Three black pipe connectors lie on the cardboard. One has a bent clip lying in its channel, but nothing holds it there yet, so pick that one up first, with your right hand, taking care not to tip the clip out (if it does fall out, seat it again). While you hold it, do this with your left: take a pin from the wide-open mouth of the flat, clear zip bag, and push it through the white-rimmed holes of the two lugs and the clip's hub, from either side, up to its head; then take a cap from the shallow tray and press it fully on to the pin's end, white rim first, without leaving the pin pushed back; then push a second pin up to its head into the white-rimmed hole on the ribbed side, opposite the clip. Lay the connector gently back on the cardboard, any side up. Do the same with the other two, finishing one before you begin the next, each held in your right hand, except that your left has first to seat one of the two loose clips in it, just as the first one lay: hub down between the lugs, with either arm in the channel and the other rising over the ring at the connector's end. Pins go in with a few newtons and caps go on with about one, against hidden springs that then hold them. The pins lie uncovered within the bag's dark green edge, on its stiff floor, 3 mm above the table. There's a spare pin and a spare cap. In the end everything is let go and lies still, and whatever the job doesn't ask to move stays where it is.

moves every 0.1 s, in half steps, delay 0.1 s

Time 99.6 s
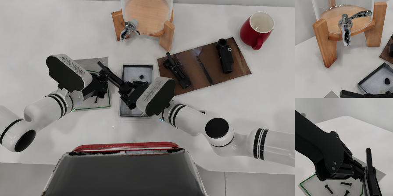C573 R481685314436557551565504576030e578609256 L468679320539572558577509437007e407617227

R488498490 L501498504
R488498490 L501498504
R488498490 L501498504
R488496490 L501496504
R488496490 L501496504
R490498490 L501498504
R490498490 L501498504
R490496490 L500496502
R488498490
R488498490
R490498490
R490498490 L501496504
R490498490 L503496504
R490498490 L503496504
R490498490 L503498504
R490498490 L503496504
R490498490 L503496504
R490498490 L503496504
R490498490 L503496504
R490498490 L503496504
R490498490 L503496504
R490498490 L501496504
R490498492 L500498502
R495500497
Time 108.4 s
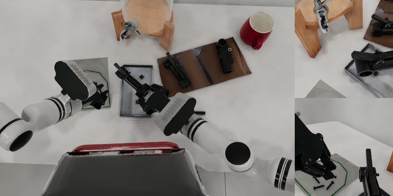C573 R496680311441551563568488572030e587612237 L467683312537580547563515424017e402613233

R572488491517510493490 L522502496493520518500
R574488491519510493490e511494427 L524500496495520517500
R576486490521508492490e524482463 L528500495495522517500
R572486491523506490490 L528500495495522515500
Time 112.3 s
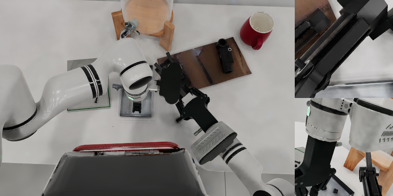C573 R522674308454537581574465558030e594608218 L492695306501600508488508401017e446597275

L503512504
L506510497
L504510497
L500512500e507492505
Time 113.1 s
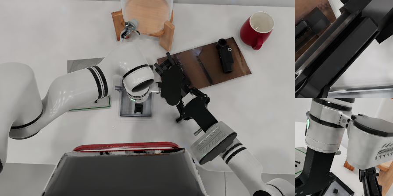C573 R522674308454537581574465558030e594608218 L493699306501600508488508401017e449596275

L500500502500498500483
L500500502500498500483
L500500500500500500490
L502500500500500500490
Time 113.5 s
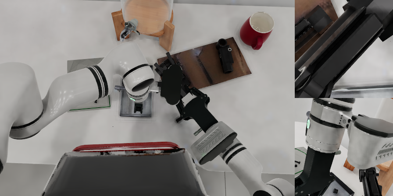C573 R522674308454537581574465558030e594608218 L493699306501600509488509401010e449596275

L502500500500500500490
hold
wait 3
L500486500
L500474500
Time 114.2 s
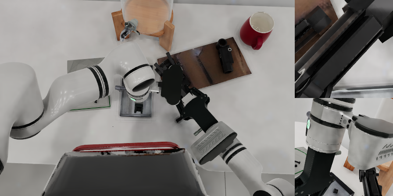C573 R522674308454537581574465558030e594608218 L493699306501600509488509401010e449596275

L504450501501492496490
L508434499503484495490
L502448502504488497490
L502448502503488495490
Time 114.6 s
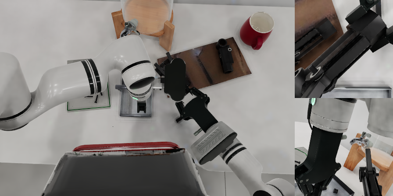C573 R522674308454537581574465558030e594608218 L495689304503600509495509401010e445592278

L510436498503482493490e479466520
L514428499505480493490e484462521
L507452503504488497490
L507454503503486495490
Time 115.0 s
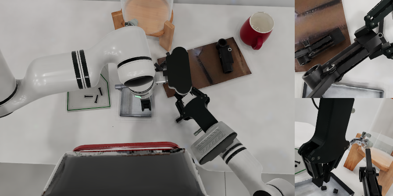C573 R522675308454537581574465558030e594608218 L498678303506599511508511401010e442587281

L512440500505476493490
L517436503504480491490
R492500524 L518446519504476491490
R482500548 L520452533506468489490
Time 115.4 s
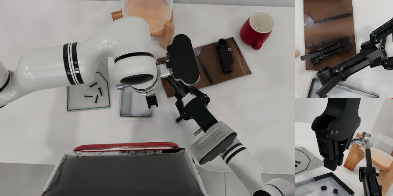C573 R521675309454537581574465558030e593608219 L501666303510598514524512404010e441583283

R472494538 L524472553506466489490
R467496510 L522492565506468489490
R477500496 L514502544505480493490
R489498486 L514504532503486493490
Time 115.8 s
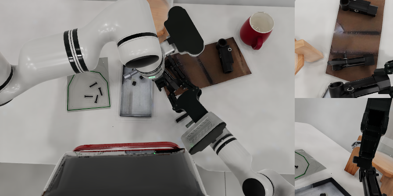C573 R516675313454537580573465558030e590611220 L506661313514597521546512412010e443582283

R494498479 L513508538503482493490
R491500475 L511506541503482493490
R493500481 L511506528501488496490
R495498485 L511504525501490496490
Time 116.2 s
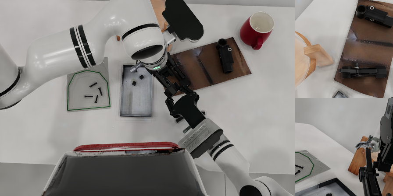C573 R515675310454537581574465558030e589612217 L508663320515596523556511418010e445582283

R496498491 L506502513
L504502511502496500490
L504502513502494500490
L505502515502494498490
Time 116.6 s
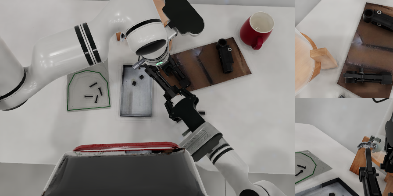C573 R514675308454537581574465558030e588612216 L509663323515596525561511421010e447582283

L504502513502494498490e503490504
L505502515502494498490e505488503
L505498515
L500498510
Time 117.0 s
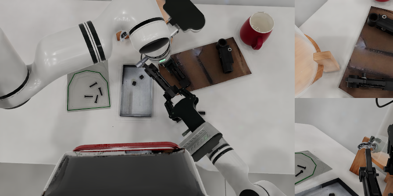C573 R514674308454537581574465558030e588612216 L510664325516595526564510424010e449581283

hold
hold
hold
L503502495500498498490
L506502489
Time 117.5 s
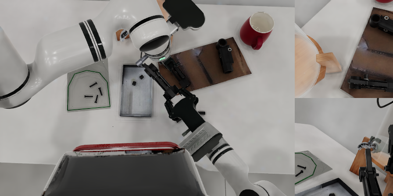C573 R514674308454537581574465558030e588612216 L510664327516595526564510424010e449581283

L503504485
L503506485502500500490
L502506487
L500504490
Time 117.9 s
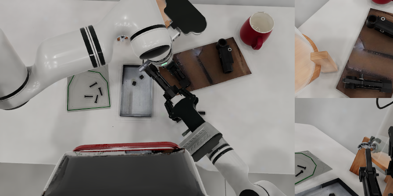C573 R514674308454537581574465558030e588612216 L512664324517595527565510425010e448582283

L497504492
L494506491
L493506493e489492504
L493504497e489490506
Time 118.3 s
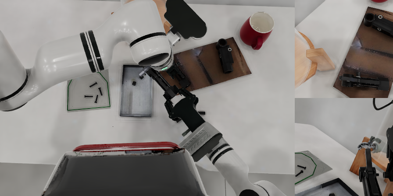C573 R514674308454537581574465558030e588612216 L512665322517595527565510425010e448583282

L496498503
L498498502
hold
hold
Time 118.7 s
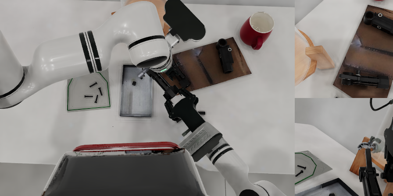C573 R514674308454537581574465558030e588612216 L511666321517595527565510425010e447582283

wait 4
L498500500502500498490
L496500499
L494502499
L494502499
L494504499
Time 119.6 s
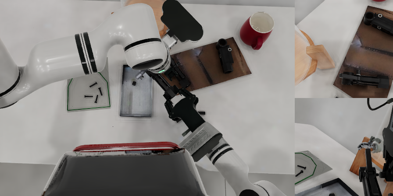C573 R514674308454537581574465558030e588612216 L511666321518594528565510425010e445582283

L492504499
L491502497
L493502497
L494502499
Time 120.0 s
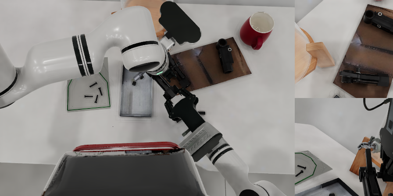C573 R514674308454537581574465558030e588612216 L510666320518594528565510425010e444582283

L494504499
L494502499
L496502501e499490504
L496502501e501490504
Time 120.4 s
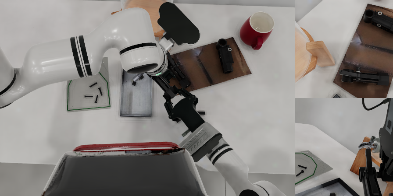C573 R514675308454537580574465558030e588612216 L509666320518594528565510425010e443583283

hold
hold
hold
L498500500500498500514
L498500500500498500512
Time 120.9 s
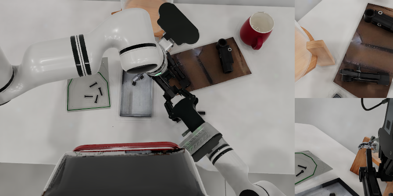C573 R514675308454537581574465558030e588612216 L509667320518594528565510425011e443582284

L498500500500500500509
hold
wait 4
L510496508
L519492515
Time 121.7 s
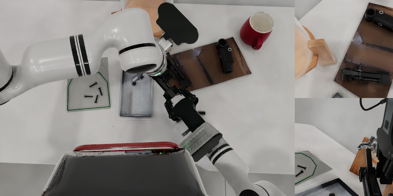C573 R514674308454537581574465558030e588612216 L509666320518594528566510425021e444581284

R500500502 L539484523500498500525
R500500502 L550478528498494498525
R503502504498502502490 L542480517495482493516
R505502505 L525486504492470491500
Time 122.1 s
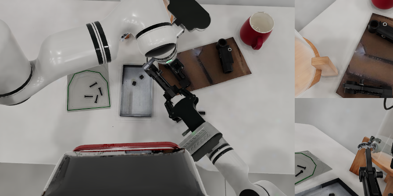C573 R514674308454537581574465558030e588612216 L514664326517594528568509427043e451579283

R507502507500504502490 L509492496492466491500
R507500507500504502490 L505492495492466491500
R505502505498504502490 L501492494492468491500
R503502506499504504490 L501490492492468491500
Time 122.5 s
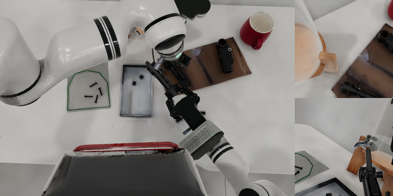C573 R515675309455537582576467556030e588612216 L517661326517595527585499448045e454578283

R505502505 L497490492492466491500
R505502503500504502490 L493490495494466491500
R503502504 L491490494494466491500
R505502503498504502490 L490492492492466491500e487490506
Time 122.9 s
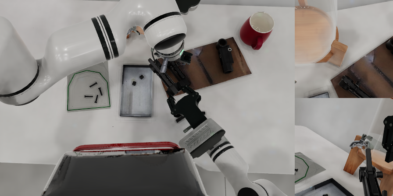C573 R516675310457536583578469554030e588612216 L517659325517595527595492469045e454578283

R507502505498506502490 L489494494492466491500e487490506
R505502505499506504490 L491492494494466491500
R505502505 L488496492494466491500
R505502505500504502490 L487498494492466491500
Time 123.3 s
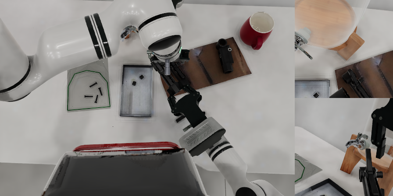C573 R517675311459536584580471552030e587613216 L515657323517595526599484495045e451576284

R505502505 L487500496492466491500
R505502505498504502490 L489502496495466493500
R505502505498504502490 L491504496495466493500
R505502505500504502490 L493504495492466491500
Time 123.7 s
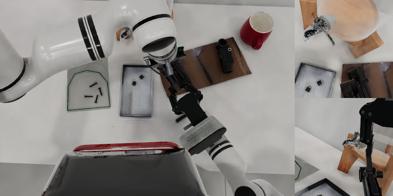C573 R518675313460535585582472550030e586614216 L512657322516595526594477525045e449578284

R505502505500504502490 L496518499492466491500
R505502505498504502490 L498530502495468493500
L502534502497482496500
L506530501
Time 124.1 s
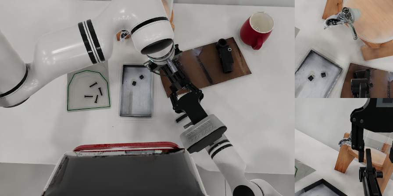C573 R519676313462535585583473548030e585614216 L511660323516595526585473546045e449580283

L505526503
L505520503
L504518501
L504512499e504492501
